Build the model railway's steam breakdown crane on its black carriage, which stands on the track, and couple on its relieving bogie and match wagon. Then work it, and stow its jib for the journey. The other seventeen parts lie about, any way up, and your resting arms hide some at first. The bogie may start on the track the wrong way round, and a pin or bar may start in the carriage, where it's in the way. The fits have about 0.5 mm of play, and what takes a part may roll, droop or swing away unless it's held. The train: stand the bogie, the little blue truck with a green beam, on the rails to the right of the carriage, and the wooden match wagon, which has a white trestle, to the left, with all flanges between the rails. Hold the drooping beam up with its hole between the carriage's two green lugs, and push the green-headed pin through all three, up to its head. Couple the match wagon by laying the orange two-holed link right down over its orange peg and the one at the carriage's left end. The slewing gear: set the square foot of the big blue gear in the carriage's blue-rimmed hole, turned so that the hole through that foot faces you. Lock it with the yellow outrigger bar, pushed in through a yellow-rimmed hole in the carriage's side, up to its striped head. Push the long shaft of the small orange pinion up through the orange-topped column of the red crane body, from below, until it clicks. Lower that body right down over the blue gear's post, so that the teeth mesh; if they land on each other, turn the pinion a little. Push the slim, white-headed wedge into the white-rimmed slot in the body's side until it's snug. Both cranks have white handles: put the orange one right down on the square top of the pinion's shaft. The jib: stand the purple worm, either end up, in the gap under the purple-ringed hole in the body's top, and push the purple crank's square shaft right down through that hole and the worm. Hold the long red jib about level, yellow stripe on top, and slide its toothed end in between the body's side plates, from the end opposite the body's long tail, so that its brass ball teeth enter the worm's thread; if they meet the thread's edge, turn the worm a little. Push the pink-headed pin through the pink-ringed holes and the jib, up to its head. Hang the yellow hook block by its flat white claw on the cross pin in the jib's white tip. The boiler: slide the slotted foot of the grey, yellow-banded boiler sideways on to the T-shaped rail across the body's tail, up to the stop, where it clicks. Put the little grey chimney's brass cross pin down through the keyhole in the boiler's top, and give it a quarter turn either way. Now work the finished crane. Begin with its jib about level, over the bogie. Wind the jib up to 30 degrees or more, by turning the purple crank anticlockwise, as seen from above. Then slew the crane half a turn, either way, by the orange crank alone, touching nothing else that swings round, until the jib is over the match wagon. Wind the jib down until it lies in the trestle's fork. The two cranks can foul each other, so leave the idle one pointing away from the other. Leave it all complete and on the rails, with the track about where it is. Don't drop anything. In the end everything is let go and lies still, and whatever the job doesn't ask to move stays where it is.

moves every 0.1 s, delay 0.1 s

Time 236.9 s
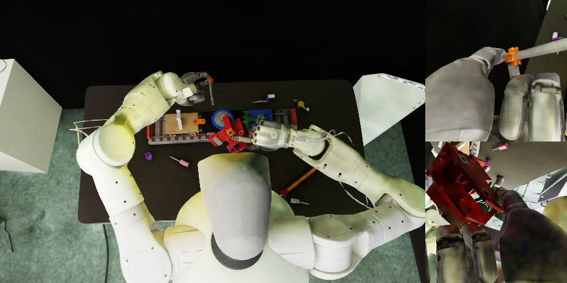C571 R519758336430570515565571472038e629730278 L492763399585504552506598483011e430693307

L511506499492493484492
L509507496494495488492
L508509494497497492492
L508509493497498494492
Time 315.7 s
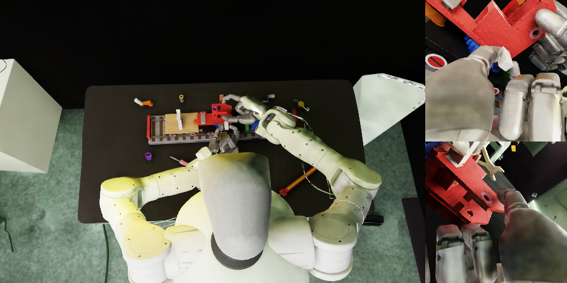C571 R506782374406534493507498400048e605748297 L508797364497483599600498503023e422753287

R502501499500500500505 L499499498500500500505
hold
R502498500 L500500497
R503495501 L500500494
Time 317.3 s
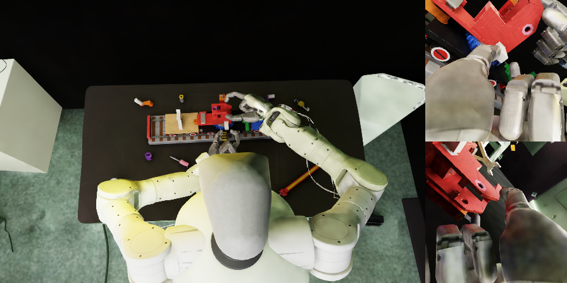C571 R510777374406535493507498400052e609746296 L508795358497483599600498503027e419753285

R502496500 L500500496
R502496500 L500500496
R502498500 L500500497
hold
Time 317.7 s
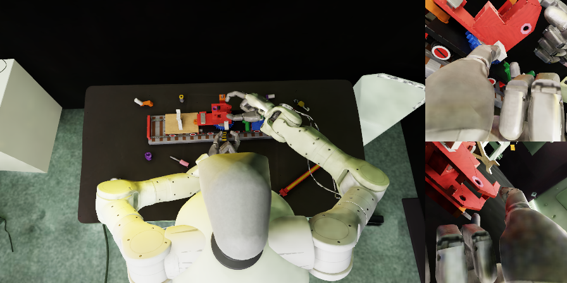C571 R510776374406535493506498400052e609745296 L508795357497483599600498503027e419752285

hold
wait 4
L500488487506505504500
L499475475511509509500
L496475477512510510500
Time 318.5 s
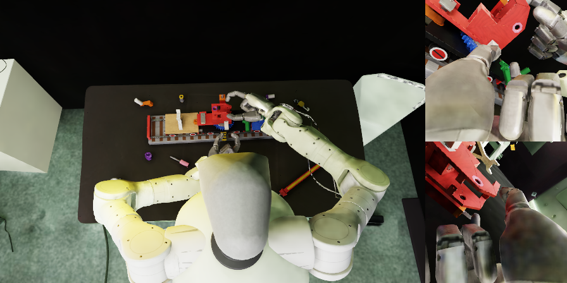C571 R510776374406535493507498400052e609745296 L508790351505476597600505496027e415749284

L495479482513511509500
L494482485512511509500
L493483487512511510500
L492483490512512510500
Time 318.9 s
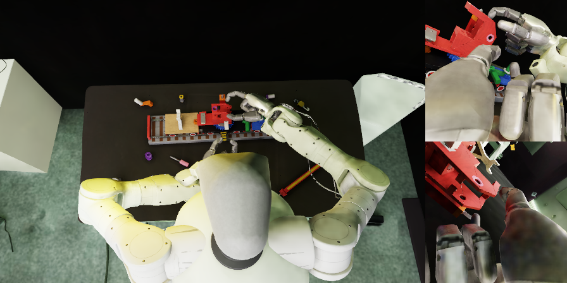C571 R510776374406535493507498400052e609745296 L507781344526461588596522482027e408741283

L491484492512512509500
L490485494512512508500
L490486495512512509500
L489487497512512509500
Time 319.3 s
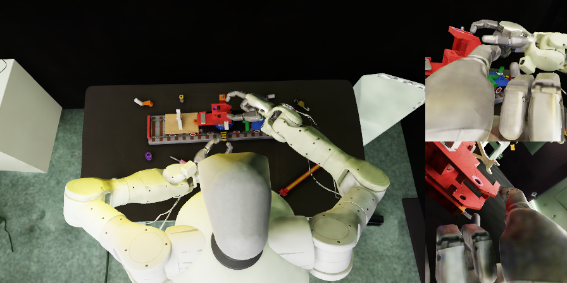C571 R510776374406535493507498400052e609745296 L503775340547452574587539470027e402732281

L488487498512513508500
L487489500512513508500
L486490501512512508500
L486490502512512508500
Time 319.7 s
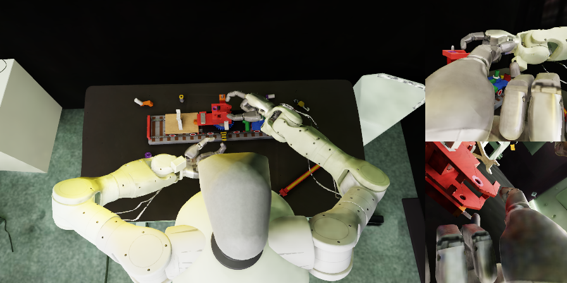C571 R510776374406535493507498400052e609745296 L498770340566447554575555463027e398725280

L486491504512512508500
L486492505511511507500
L487493505510510506500
L490495504508508505500
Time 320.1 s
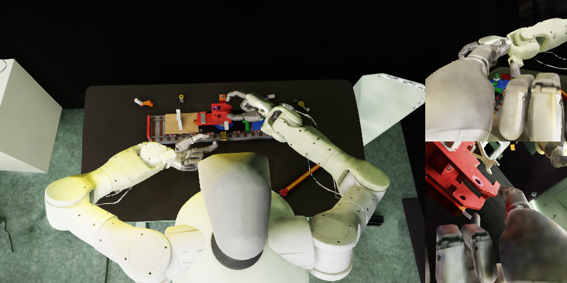C571 R510776374406535493507498400052e609745296 L491767341579448534562569462027e398718282

L491495504509508505500
L490494506510509505500
L491494506509508504500e533456532
L491495506509508505500
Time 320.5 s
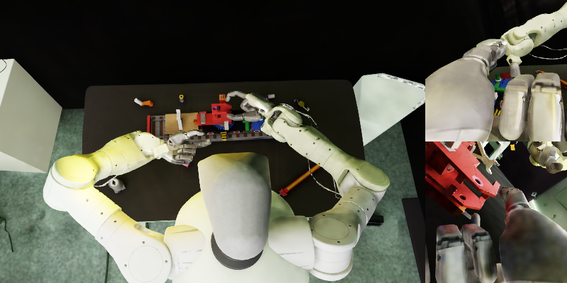C571 R510776374406535493507498400052e609745296 L487765343585451518552578465027e407703293

L490497507509508505500
L490497507509508505500
L490497506509508505500
L490498507509508505500
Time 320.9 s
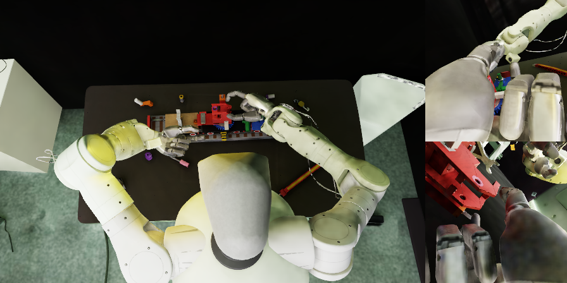C571 R510776374406535493507498400052e609745296 L482764345590456502543586470027e419692301

L490498508510508505500e508496504
L494499504506504503500e498500499
L493499504505503503500
L490499507508505504500
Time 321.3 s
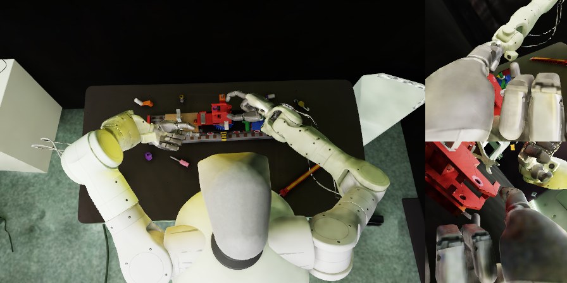C571 R510776374406535493507498400052e609745296 L478764348592462491535591477027e423691303

L489499509509507504500
L493500506506504503500e493504498
L493500505506504503500e493504497
L490500508508505504500
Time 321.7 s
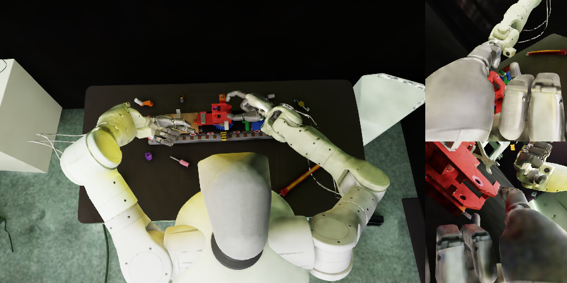C571 R510776374406535493507498400052e609745296 L475763350593469480528595485027e421692303

L489500509509505504500
L493500507506503503500
L493500507506503503500
L490501508508505504500
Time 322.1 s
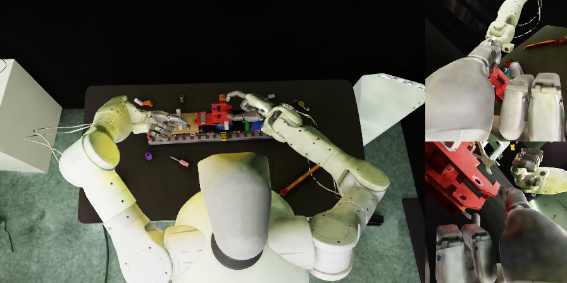C571 R510776374406535493507498400052e609745296 L471764353593478471521597493027e420694302

L489501509509505504500
L492501507507504503500
L492501507507503503500
L490502508508504505500
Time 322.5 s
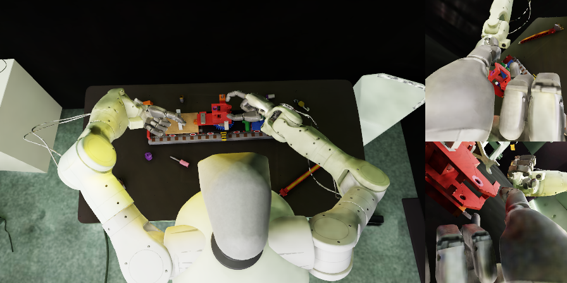C571 R510776374406535493507498400052e609745296 L467764356592487462515599503027e417697301

L490501510509504505500
L492501508507503503500
L492502508507503503500
L490503508508504505500
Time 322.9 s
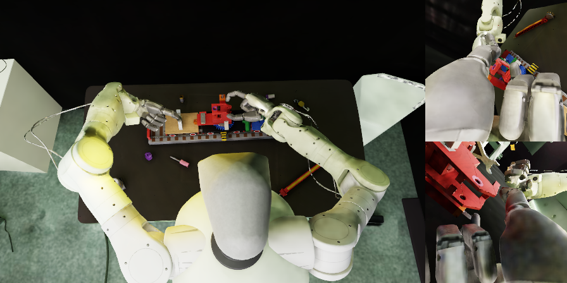C571 R510776374406535493507498400052e609745296 L463765360590498456509599514027e415700300

L490502509509504505500
L492502508507503504500
L492503508507502504500
L490504509508503505500
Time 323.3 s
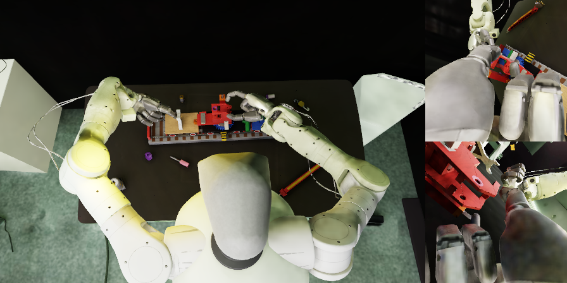C571 R510776374406535493507498400052e609745296 L459766363587510452502597525027e413704299

L490503510509503505500
L491504508507502504500
L493503508507502504500
L492504509508503505500
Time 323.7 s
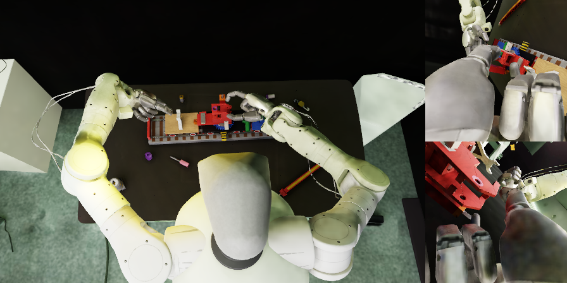C571 R510776374406535493507498400052e609745296 L455768367584522451497593536027e412706299

L491504510509503505500
L493503507507502504500
L494503507506503503500e508492505
L492504510506504504500e513489508
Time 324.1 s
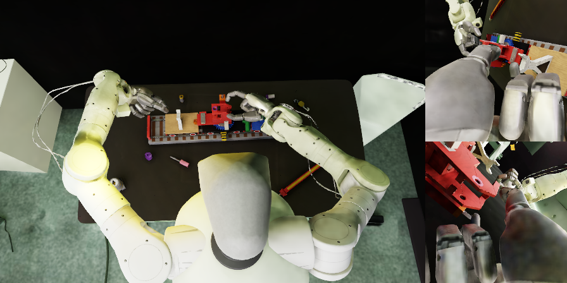C571 R510776374406535493507498400052e609745296 L451770370580533451492588546027e414706300

L492503511506505505500
L492504510506505504500
L495503507504504503500
L495503508504504503500
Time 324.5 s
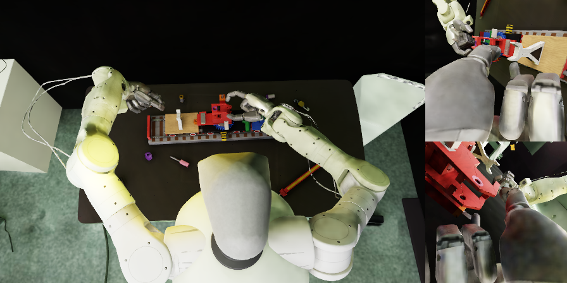C571 R510776374406535493507498400052e609745296 L448771373575542449489584554027e419703303

L493504510506504504500
L492506510506504505500
L492506510507503505500
L496504507505502504500
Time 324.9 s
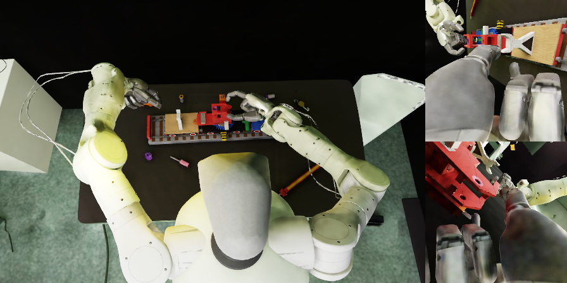C571 R510776374406535493507498400052e609745296 L444774377569552449487578562027e423703306

L495504507505502504505
L493506509507503505505
L493507510508503506500
L494506509507503506500
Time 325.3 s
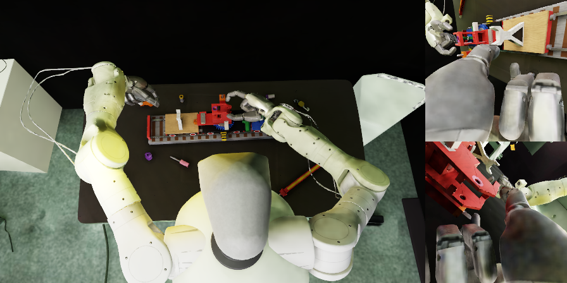C571 R510776374406535493507498400052e609745296 L441776380562562452483571569031e424704306

L494506509507503506500
L493508509507503506500
L493508509508503506500
L495507508507503505500e506497503
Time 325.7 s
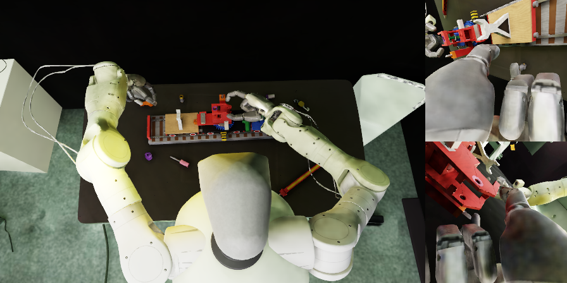C571 R510776374406535493507498400052e609745296 L438779384554572456480561577031e425703307

L495507508506503506500e508498503
L495508509507504507500
L493509509508504507500
L495507508506503506500
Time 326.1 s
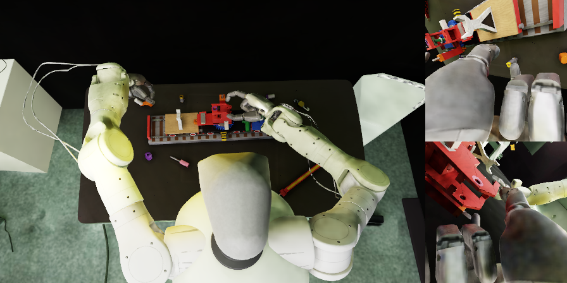C571 R510776374406535493507498400052e609745296 L435783387544581461479552583031e426703308

L496508508506503506500
L495510509507503507500
L494510508507504507500
L495508507506503506500
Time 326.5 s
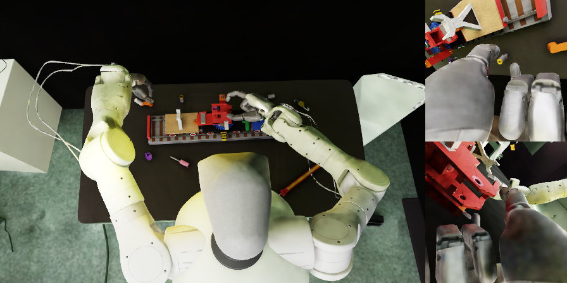C571 R510776374406535493507498400052e609745296 L433786390534588467479542588031e427703308

L497509507505503506500
L496511507506504508500
L496512507507504508500
L496509507505503507500
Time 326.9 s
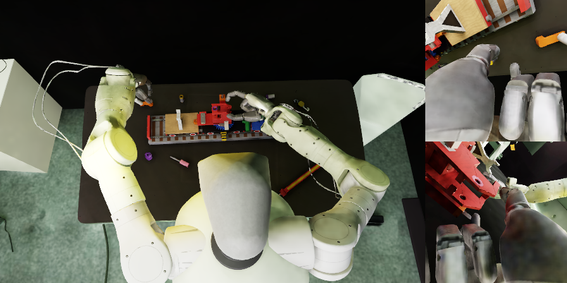C571 R510776374406535493507498400052e609745296 L431791393523594473480532593031e429704309

L497509506505504507500
L497511507506504507500
L497512507506504508500
L498510506505504507500
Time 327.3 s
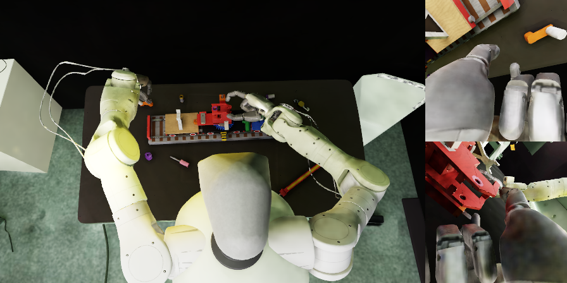C571 R510776374406535493507498400052e609745296 L429795396511597479482523596031e430705310

L499510505505504506500
L498512505505504507500
L498513505505504508500
L499511505504504507500
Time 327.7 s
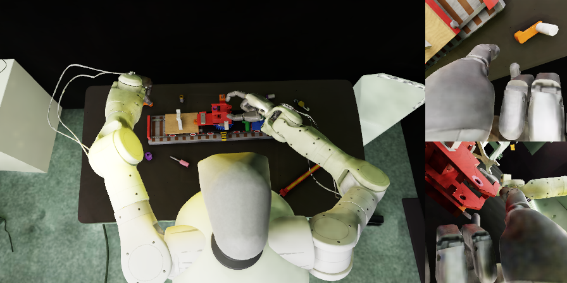C571 R510776374406535493507498400052e609745296 L428800398499599485486515598031e432707310

L500510504504504506500
L499510504504504506500
L500509503503503506500
L500508503503503505500
